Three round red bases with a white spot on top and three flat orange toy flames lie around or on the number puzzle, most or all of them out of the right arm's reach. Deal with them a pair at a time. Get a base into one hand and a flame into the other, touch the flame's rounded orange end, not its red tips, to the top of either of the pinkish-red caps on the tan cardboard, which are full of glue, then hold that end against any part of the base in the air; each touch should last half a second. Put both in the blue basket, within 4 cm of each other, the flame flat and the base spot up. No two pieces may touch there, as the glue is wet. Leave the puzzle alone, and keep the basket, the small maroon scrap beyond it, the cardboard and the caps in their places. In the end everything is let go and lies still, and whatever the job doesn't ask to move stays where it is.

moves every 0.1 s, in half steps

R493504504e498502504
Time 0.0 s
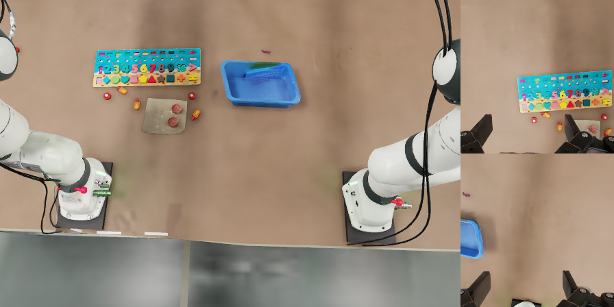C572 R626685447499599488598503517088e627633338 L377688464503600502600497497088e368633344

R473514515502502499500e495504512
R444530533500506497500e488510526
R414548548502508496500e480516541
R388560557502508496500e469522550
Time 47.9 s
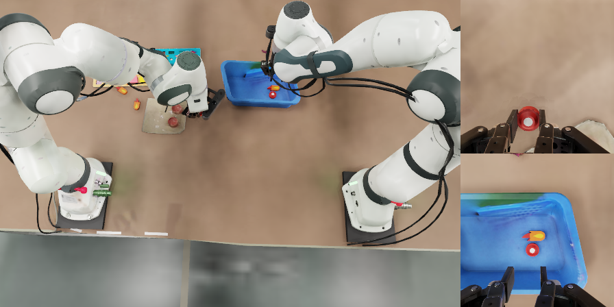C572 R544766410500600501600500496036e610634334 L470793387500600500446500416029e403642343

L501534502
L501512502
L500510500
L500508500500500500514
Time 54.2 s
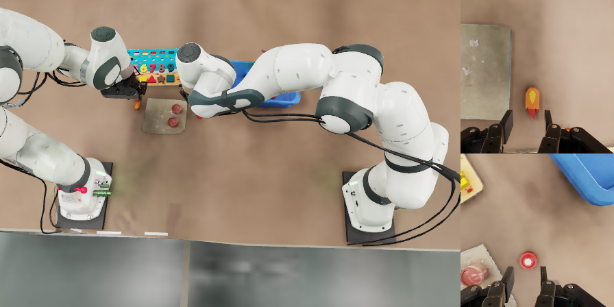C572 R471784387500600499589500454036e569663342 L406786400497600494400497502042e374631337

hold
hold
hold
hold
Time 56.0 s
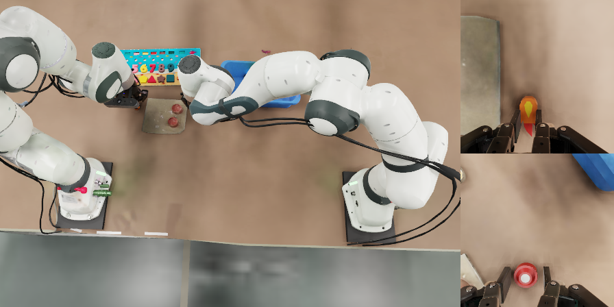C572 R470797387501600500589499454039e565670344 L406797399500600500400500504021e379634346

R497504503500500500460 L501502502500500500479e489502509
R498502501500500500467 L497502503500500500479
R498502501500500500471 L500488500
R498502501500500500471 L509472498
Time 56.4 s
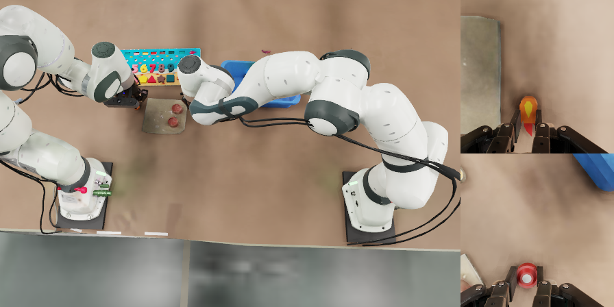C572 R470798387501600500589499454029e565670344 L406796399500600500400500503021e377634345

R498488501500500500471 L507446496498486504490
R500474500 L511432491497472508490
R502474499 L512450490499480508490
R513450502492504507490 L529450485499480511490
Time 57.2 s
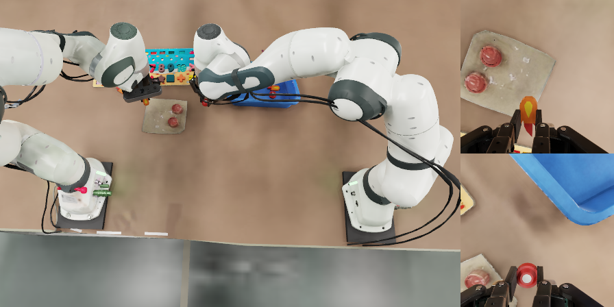C572 R478779392490598486585501447029e577658348 L422770391490599494407488465021e372629321

R540474513479506515490 L500490503501496504490
R540480516479508515490 L484508509
R543480519479508515490 L489504509
R543480516479506515490 L492500507
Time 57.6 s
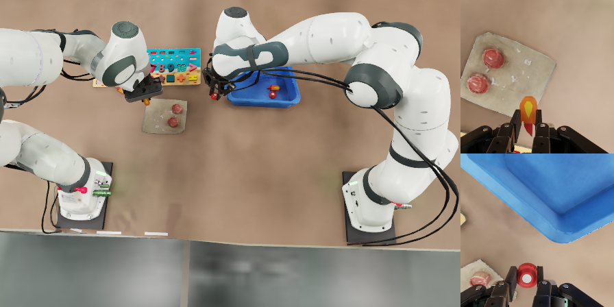C572 R487775397479594473582501442029e586654352 L422769391490599493407488464021e372629321

R541480514479506515490 L491500508
R541482517481508514490 L492500507
R541482517482508516490 L495500504
R539480514482506516490
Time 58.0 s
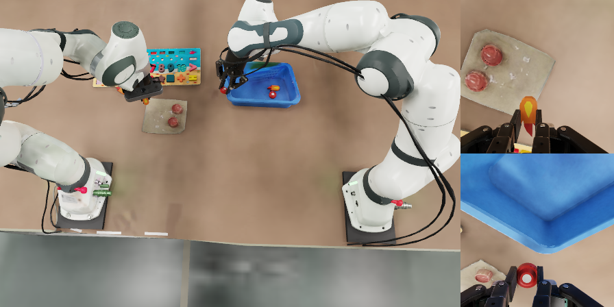C572 R496772401468587462578501437029e593652356 L421769391489599494407487464021e372629321

R535484512485506513490
R525486510488504510490
R511492501494502505490
R508492501494502505490
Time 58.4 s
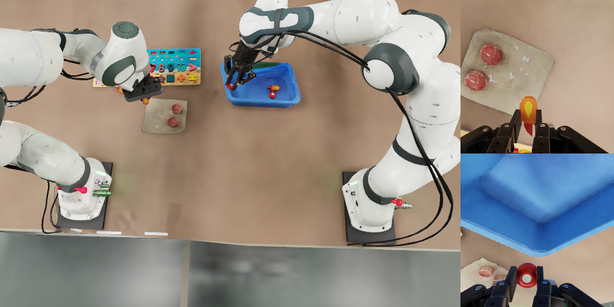C572 R501770403462582456576500435029e597651358 L421769391489599494407487464021e372629321

R510492502494502505490
R515490505492502507490
R512492505494502505490
R507492502495502504490
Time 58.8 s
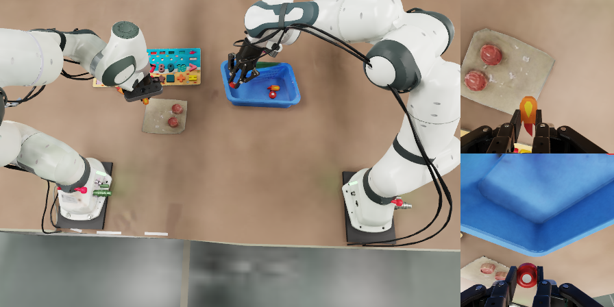C572 R503769405459579454575499433029e599651360 L421769391489599494407487464021e372629321

R508492503495502504490
R511492504494502505490
R507494502497502505490
hold
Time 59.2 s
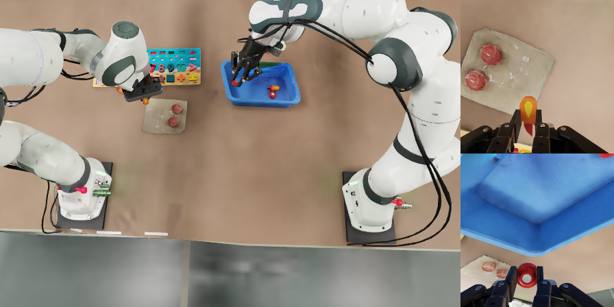C572 R505768406457576452574499433029e600651360 L421769391489599494407487464021e372629321

R496498495
R497498497
hold
hold
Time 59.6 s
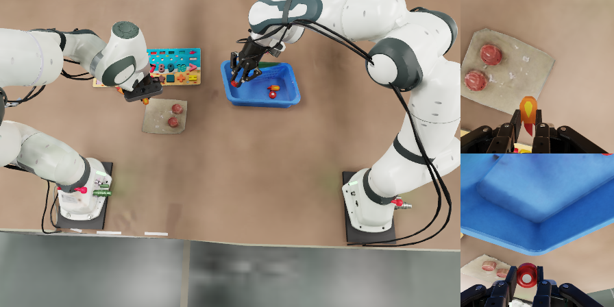C572 R505768405457576452574500432029e600651360 L421769391489599494407487464021e372629321

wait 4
L502500499e501500502
L504502499498496501490e502500506
L509504495500490503490e504500510
L513506494498488504490e506500516
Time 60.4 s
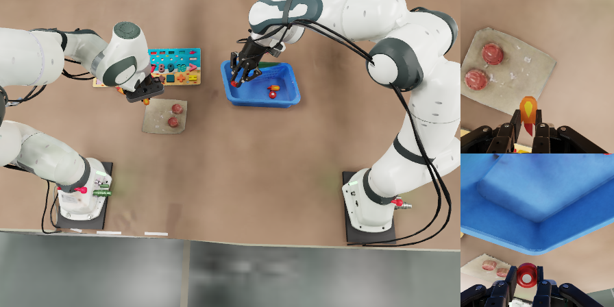C572 R505768405456576452574500432029e600651360 L422770391488599494409486460021e373629321

L516508491500486506490e507502520
L516508491498480507490e510502523
L519510489499478508490e512502526
L522512486501476510490e516504528
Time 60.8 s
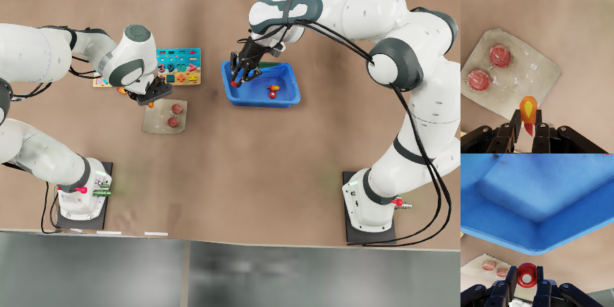C572 R505768405456576452574500432029e600651360 L425772388484598492417482447021e375630325

L522514486502474511490e518504530
L522516486503472513490e521506530
L522516489505470515490e523506530
L521518487506470513490e528508529
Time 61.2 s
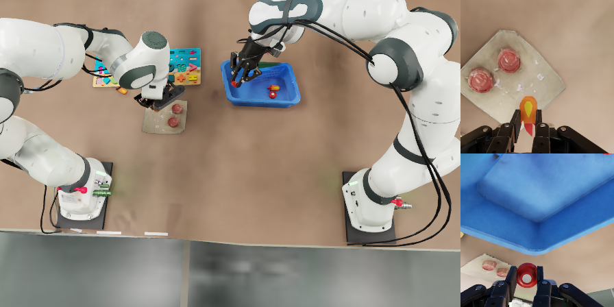C572 R505768405456576452574500432029e600651360 L430775385477597491433477429021e379631331

L521518487507470515490e528508526
L518518487510468515490e529510525
L521518487512468516490e534512524
L518518487513470515490e534512521
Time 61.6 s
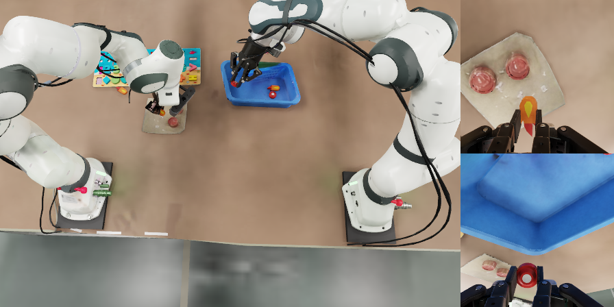C572 R505768405456576452574500432029e600651360 L434779382469595492454478414021e385633335

L515520490514470517490e537514518
L515518493516472515490e537514515
L513518494515474514490e536514514
L512516495516476513490e532514509
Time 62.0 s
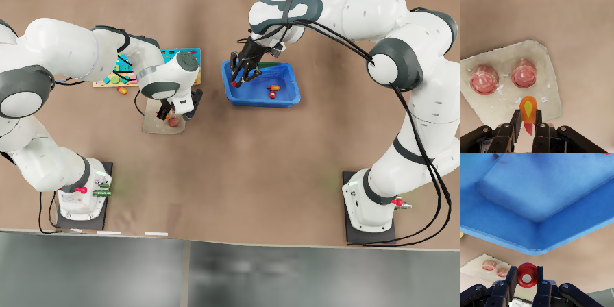C572 R505768405456576452574500432029e600651360 L436782380461592496475485404021e391635338

L509516498518478511490e531514508
L510516496516480510490e531512505
L507514496513482509490e528512505
L506510500512484508490e524510503
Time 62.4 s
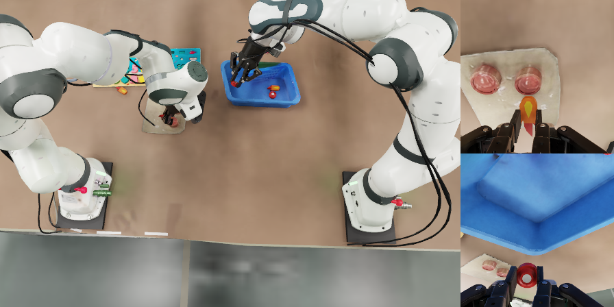C572 R505768405456576452574500432029e600651360 L438785379456590499489494401021e396637339

L506508500511488506490e520510501
L504506499507492505490e514506501
L503504500505496503490e510504502
Le506502500
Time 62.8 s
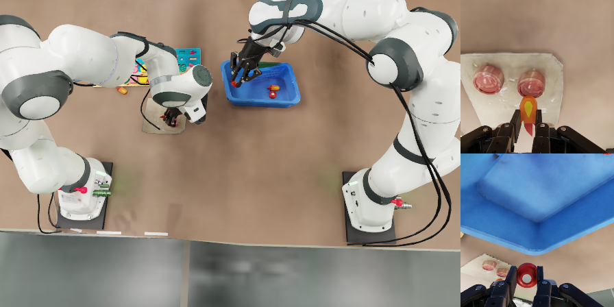C572 R505768405456576452574500432029e600651360 L439786379454589502496500400021e399638339

hold
hold
hold
hold
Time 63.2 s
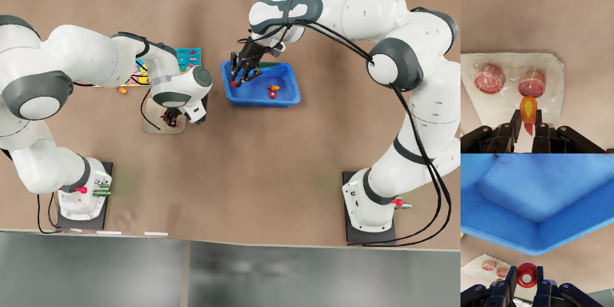C572 R505768405456576452574500432029e600651360 L439786379453588503496500400021e399638339

L499508498
L500512497
L502514496
L503510497
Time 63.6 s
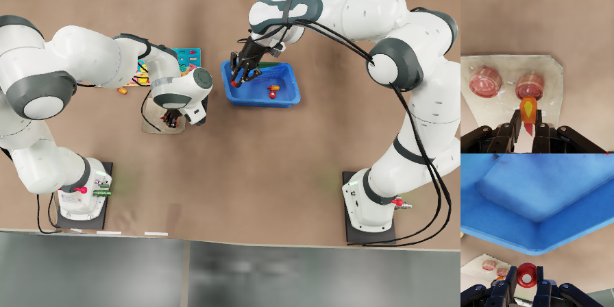C572 R505768405456576452574500432029e600651360 L439788379453588502496500400021e400639340

L502508499
L501508502
L500508503
L500508503
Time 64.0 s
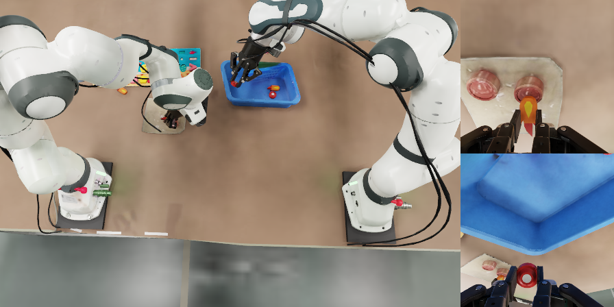C572 R505768405456576452574500432029e600651360 L439789378453588502496500400021e400639340

L500500500
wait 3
L500502500
L500504500
L500504500
L500504500
L500504500
L500504500
L500504500
L500504500
L500504500
L500504500
L522474504502490493490
L546444510505482485490
L567426516507476481490
L568434515507472481490
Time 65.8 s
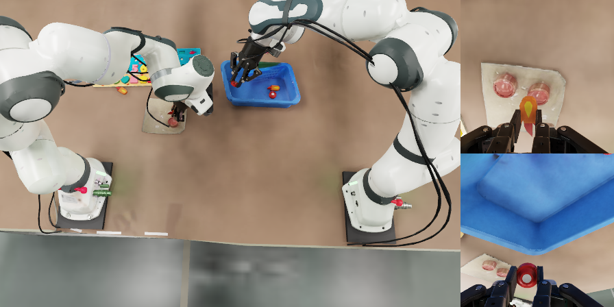C572 R505768405456576452574500432029e600651360 L449778381464593501510505401021e395636337

L566456512507472478490
L560462511507472478490
L548466509509472477490
L546472510509472477490
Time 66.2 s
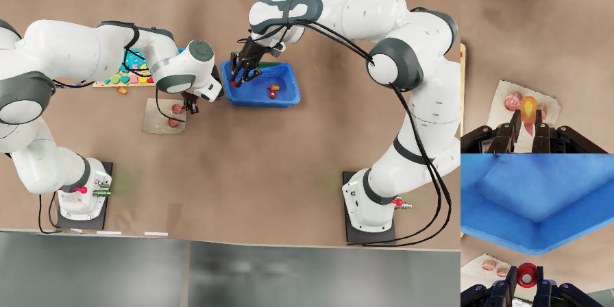C572 R505768405456576452574500432029e600651360 L462771384480598501532508406021e392635335

L548480509509472477490
L548480509507472478490
L549486511507472478490
L552494511509472477490
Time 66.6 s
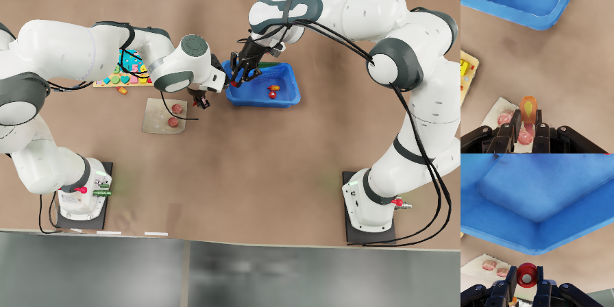C572 R505768405456576452574500432029e600651360 L473767387496600505553507416021e391634334

L553500510509472477490
L554502511509472477490
L554500514509472477490
L551500514510472478490
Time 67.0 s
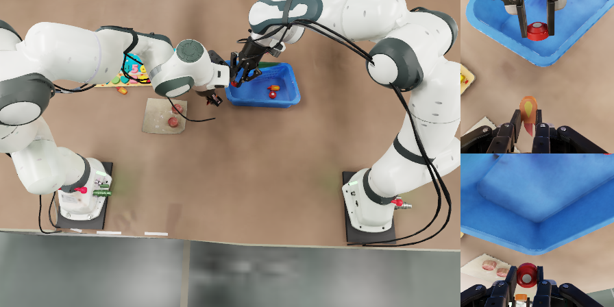C572 R505768405456576452574500432029e600651360 L484767389512598513571501429021e393635335

L528502508506484489490
L525502510
L528498518
L534498518
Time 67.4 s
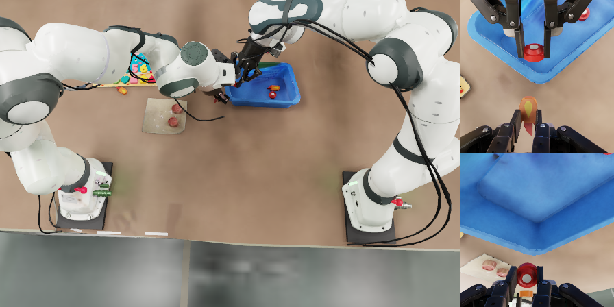C572 R505768405456576452574500432029e600651360 L490767391514598516574500432021e396636336

L518502506
L511500506
L510498512
L513498515
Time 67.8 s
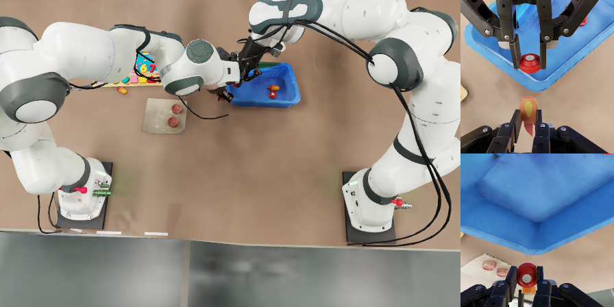C572 R505768405456576452574500432029e600651360 L493767393514598516574500432021e398638337

L510500512
L511498509
L510498512
L510500512
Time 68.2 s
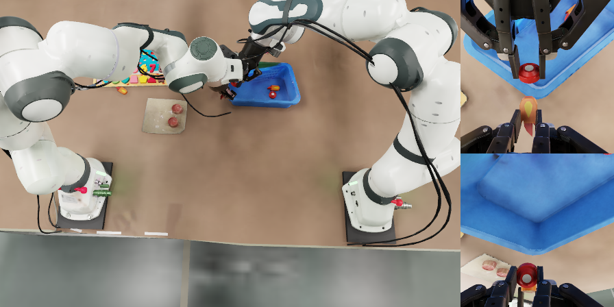C572 R505768405456576452574500432029e600651360 L495767395514598516574500432021e400639338

L505500506
hold
hold
hold
L504496505
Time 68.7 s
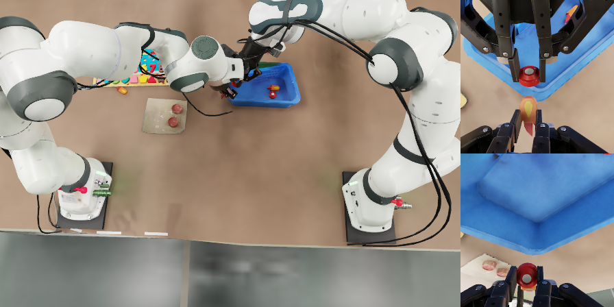C572 R505768405456576452574500432029e600651360 L496767396514598516574500432021e401639339

L508494509
L507498508
L507502505
L505502503
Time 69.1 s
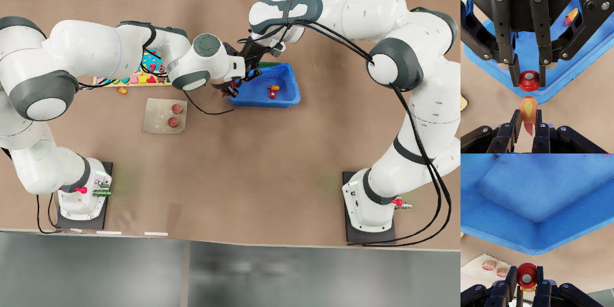C572 R505768405456576452574500432029e600651360 L497767397514598516574500432021e401640339

L507500508
L505502509
L507502508
L507500505
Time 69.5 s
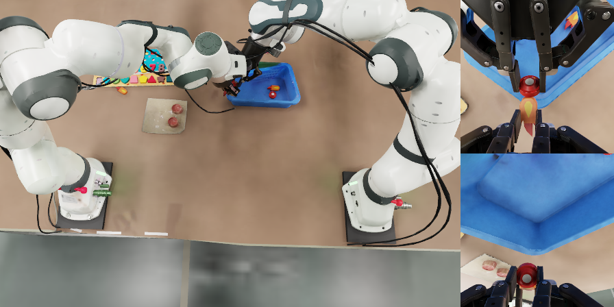C572 R505768405456576452574500432029e600651360 L498767398514598515574500432021e402640340

L507500505
L508500509
L500500500
L500500500
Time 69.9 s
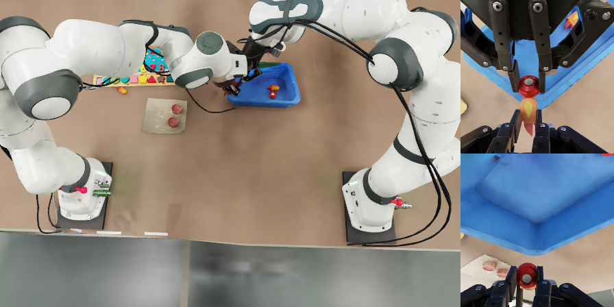C572 R505768405456576452574500432029e600651360 L498767398513598515574500432021e403641340

hold
L503498503
L504498505
L504498505
L504498505
L504500505
L503500503
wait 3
R514500517 L497500497
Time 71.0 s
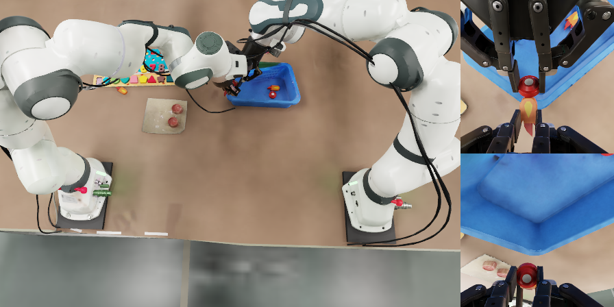C572 R505768406456576452574500432029e601651360 L499767398514598515574500432021e403641340

R530500532 L493500492
R542500548 L503506500498508504490
R543500550 L515510508498518507490
R536502548 L528514518497520508490
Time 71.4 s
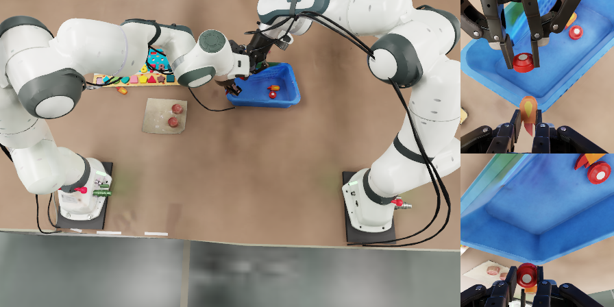C572 R512768414456576452573500432029e603652363 L501768400513598514568502426021e405642342

R535502549 L530516516495520507490
R534502552 L527514513497520505490
R533500553 L526512515497520505490
R532500552503494497490 L525514513495520507490
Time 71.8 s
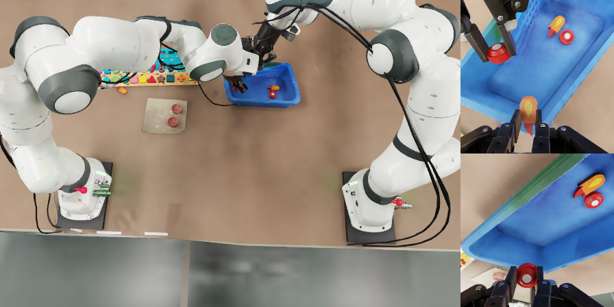C572 R519768423457576452574500433029e604655367 L508770404512599511556503417021e410647347

R530502553506490495490 L527514513495520507490
R530502556510486494490 L527514516495520507490
R530502556512484492490 L527514513497520505490
R531502555513482491490 L526516515497520505490
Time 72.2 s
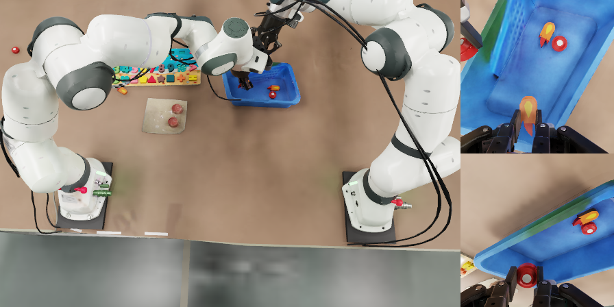C572 R525768434465581454581501441029e603660371 L514773408510599508542503409021e415654351

R529502555513482491490 L527516513495520507490
R530502556513482491490 L525518513497520508490
R533502556512482492490 L526518515497520508490
R531502558512482492490 L525520513498520507490
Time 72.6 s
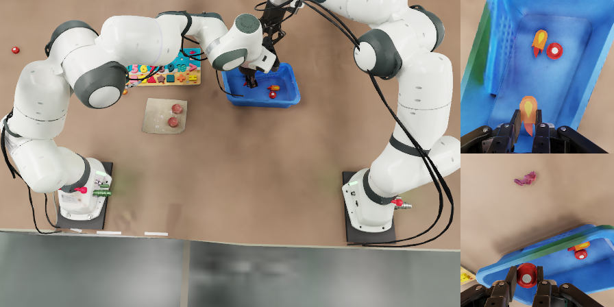C572 R531768444475587458588502452029e601665374 L520776412507600505528503404021e420661356

R530502556513482491490 L525520513497520505490
R530500556513482491490 L522524513497520505490
R529500555513482491490 L519528510497520508490
R526502546513484494490 L516532510497522508490
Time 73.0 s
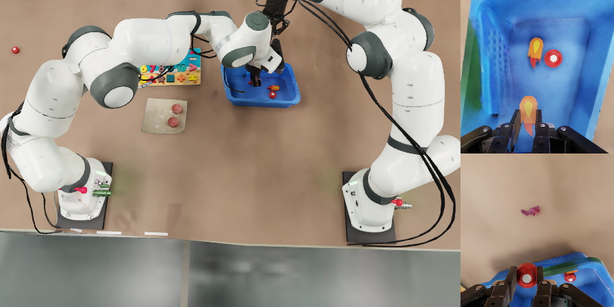C572 R536768455485592463593501464029e600671377 L525781415504600502513502401021e424670360

R520502533513484494490 L517532507498522507490
R514500522509490495490 L511534506497520505490
R511498519 L508534503497520505490
R513502518 L508536503497516505490
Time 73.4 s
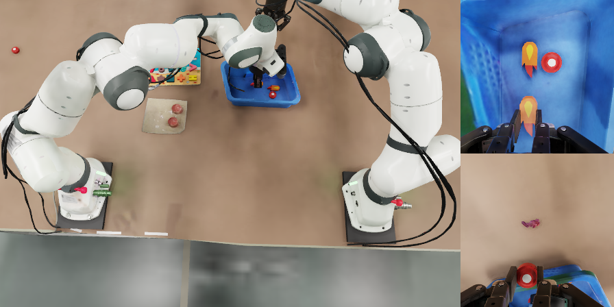C572 R538768459490594467595500470029e599672378 L528788417502600500499500400021e428679363

R512502516 L511536504500510506490
R509500513 L506532500
R508498512 L502528496
R508500509 L496520495
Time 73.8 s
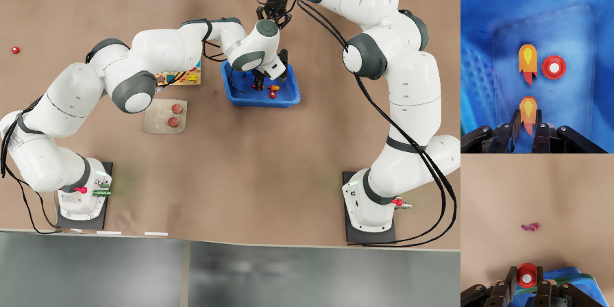C572 R539768460489594467595500470029e599674378 L529794418500600500496500400021e430685364

R507502508 L497514497
R507500505 L497510497500500500514
R505500506 L497506497500500500511
R505500506 L496506495500500503511
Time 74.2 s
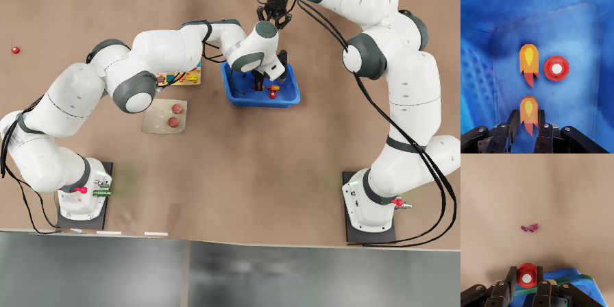C572 R539768461490594467595500470029e599674379 L529796418501600500496500400030e430686364

R504500505 L496504493
L496486493
L496472495
L493446495
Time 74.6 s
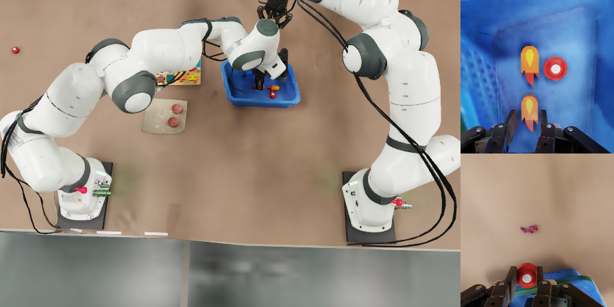C572 R539768461490594467595500470029e599674379 L529792418501600501496501400032e430684363

L493434492
L493446492
L485448492498488501516
L479448494498474501516
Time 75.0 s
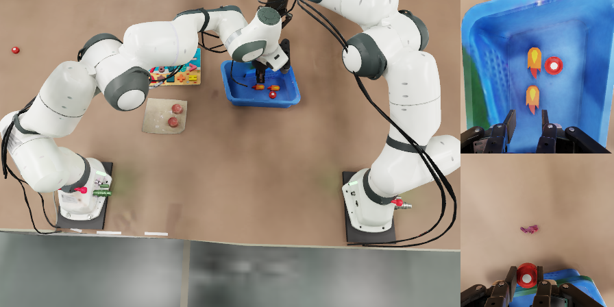C572 R539768461490594467595500470029e599674379 L528780419501600501503501400039e427678362

L478446496498476501513
L466448495498480501500
L456456498498478501500
L446450502498476501500
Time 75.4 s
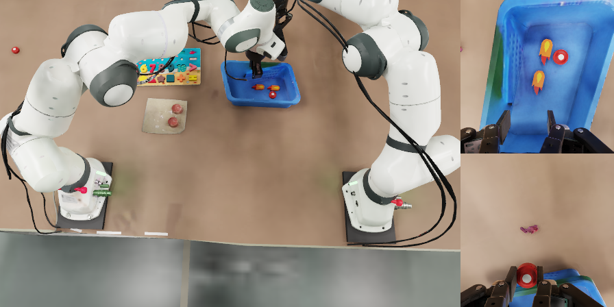C572 R539768461490594467595500470029e599674379 L522768420501600501520500402048e423668360

L463464497500486503500
L459476496498486504500
L449478499498480501500
L433460505498476501500
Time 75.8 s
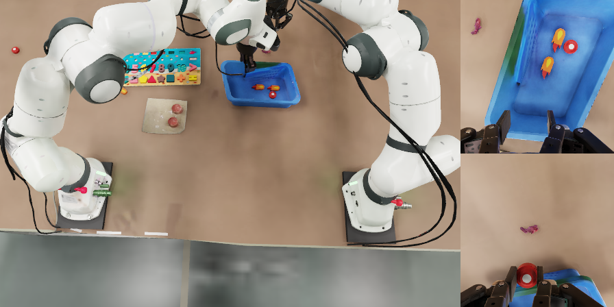C572 R539768461490594467595500470029e599674379 L513761422500600500533500406048e417660358

L449468499498484501500
L455478494500486503500
L451478498498480501500
L436462502500478500500
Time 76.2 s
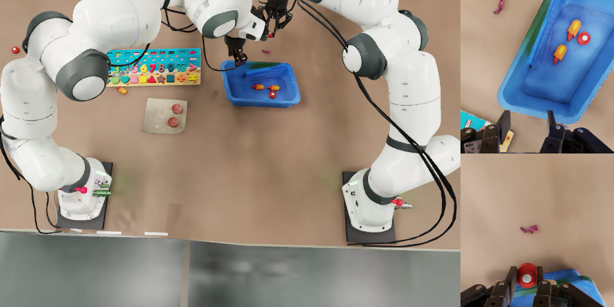C572 R539768461490594467595500470029e599674379 L503754423500600500546500411048e411652355

L449468499498484501500
L461484494498486501500
L470488496498486501500
L465482499498488501500
